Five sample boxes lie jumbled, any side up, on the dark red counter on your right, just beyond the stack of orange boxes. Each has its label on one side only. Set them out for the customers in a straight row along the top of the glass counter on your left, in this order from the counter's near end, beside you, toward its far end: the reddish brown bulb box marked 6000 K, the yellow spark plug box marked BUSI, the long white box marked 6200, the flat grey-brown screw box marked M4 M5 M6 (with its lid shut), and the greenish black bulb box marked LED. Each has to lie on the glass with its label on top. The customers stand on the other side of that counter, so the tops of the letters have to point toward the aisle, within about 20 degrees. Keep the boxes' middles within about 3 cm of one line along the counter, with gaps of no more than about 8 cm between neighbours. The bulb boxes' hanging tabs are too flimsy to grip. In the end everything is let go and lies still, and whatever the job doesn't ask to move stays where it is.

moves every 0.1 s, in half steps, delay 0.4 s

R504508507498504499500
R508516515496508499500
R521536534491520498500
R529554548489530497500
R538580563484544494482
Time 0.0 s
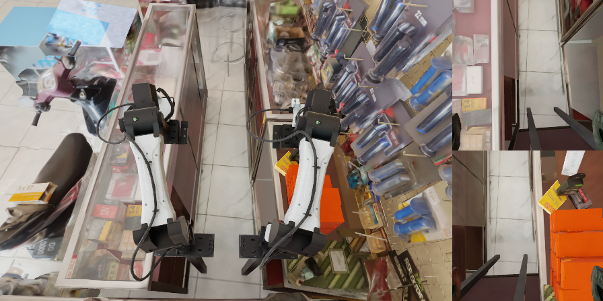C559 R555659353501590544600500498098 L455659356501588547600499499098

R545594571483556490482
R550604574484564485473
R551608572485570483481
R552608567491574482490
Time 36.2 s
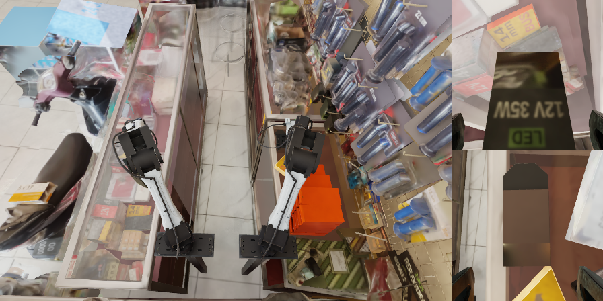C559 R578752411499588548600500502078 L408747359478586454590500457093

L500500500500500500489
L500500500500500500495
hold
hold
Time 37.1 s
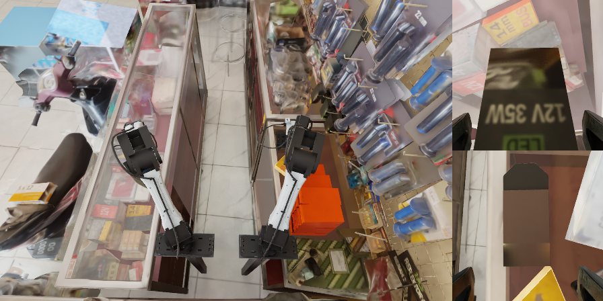C559 R578752411499588548600500502078 L408748357478585452590499457083

hold
hold
L500498500500500500468
L500498500500500500468
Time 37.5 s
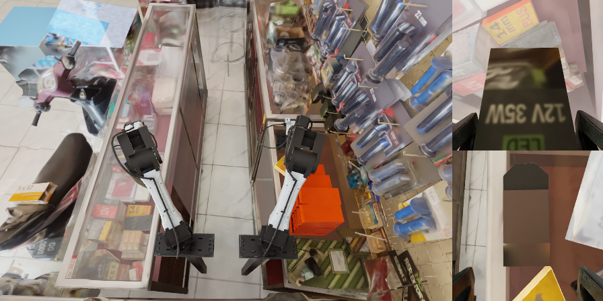C559 R578752411499588548600500502078 L408748357478585452590499457072

L500500500500500500484
L500500500500500500488
L500500500500500500488
L500500500500500500488
L499486502
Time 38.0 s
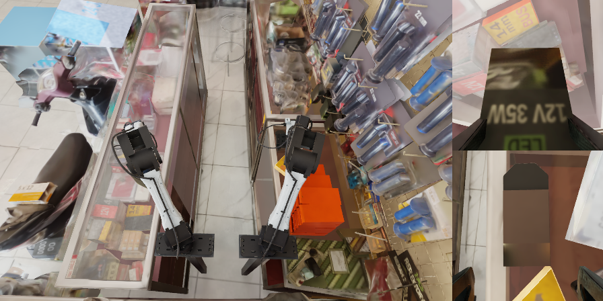C559 R578752411499588548600500502078 L408748357478585452590499457052

L495472505504500501490
L491448504
L487424507507500502490
L480404519515492511490
L469392541526484522490
L464404561539470540490
L462424569546456552490
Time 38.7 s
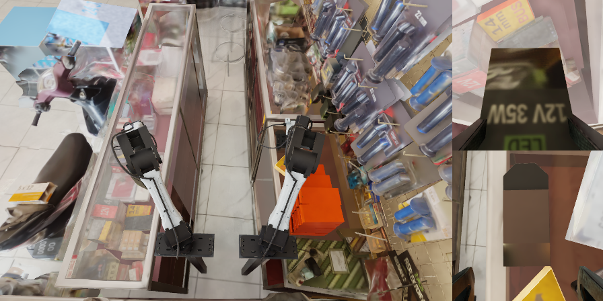C559 R578752411499588548600500502078 L408747354480584449590495457052

L462442578551446557490
L463450582556442560490
L464452587560440559490
L467452589562438559490
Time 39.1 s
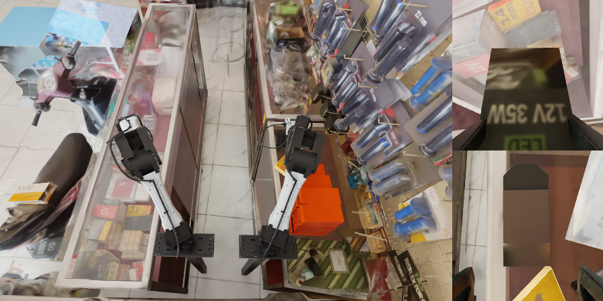C559 R578752411499588548600500502078 L405738358477586453593505464052

L467452589564438556490
L465458589566438556490
L468466586565438552490
L470476584566438549490
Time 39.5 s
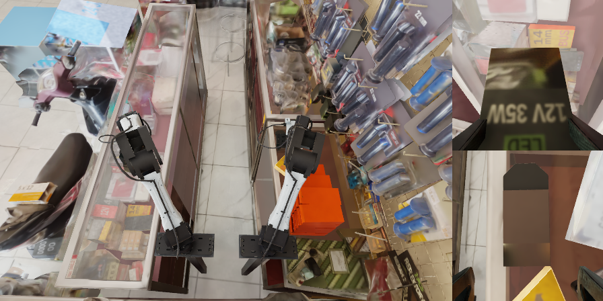C559 R578752411499588548600500502078 L399737367465587466593535494052

L473488581567438547490
L476498576567438543490
L477502574568440541490
L478502576570440540490
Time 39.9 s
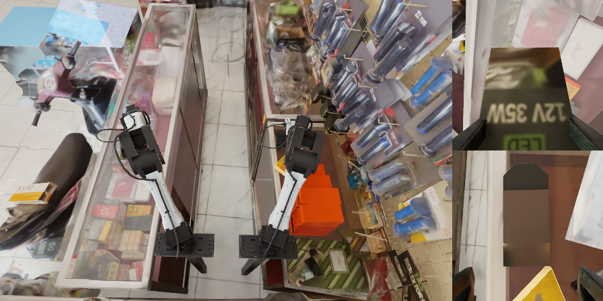C559 R578752411499588548600500502078 L394735379450584480578554533052

L481502573574442539490
L483504570576442541490
L488508561573446537490
L491512556570450534490
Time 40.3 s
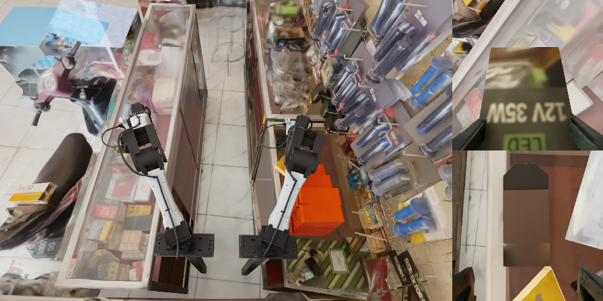C559 R578752411499588548600500502078 L390740392436576491548549573052

L495508545563456530490
L496504540556462527490
L498496532545472522490
L499490527535478518490
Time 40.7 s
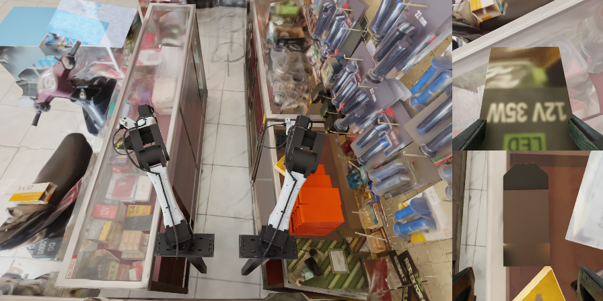C559 R578752411499588548600500502078 L388746400426567498523528593052

L500482523524486513490
L501478522517490510490
L501474522515494509490
L501472522513496509490
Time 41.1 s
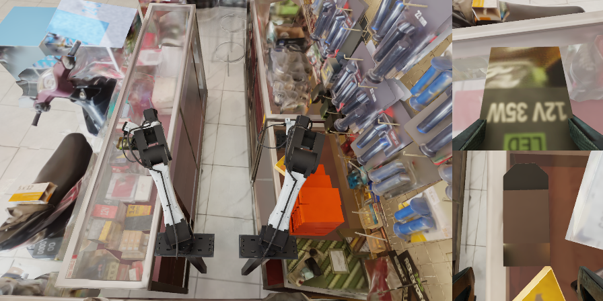C559 R578752411499588548600500502078 L387752403420560500506508600052

L503474522510498508490
L503474522508498508490
L503476520508498506490
L503484512505498505490
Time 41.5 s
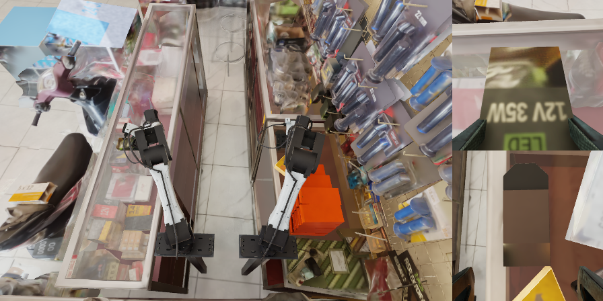C559 R578752411499588548600500502078 L387753403419559499501503600052

L500496500
hold
hold
hold
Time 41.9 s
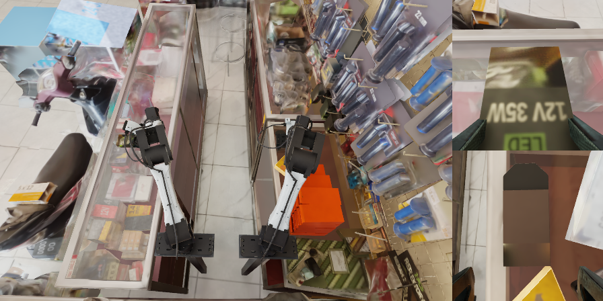C559 R578752411499588548600500502078 L387749406417556501500499600052

R499510504 L500510498
R500520506 L500516498500502500490
R500546515 L500532498500504502490
R499568519500500502500 L502550493497506503490
R495580520 L506566482488506501490
R493582520 L507576478483504498490
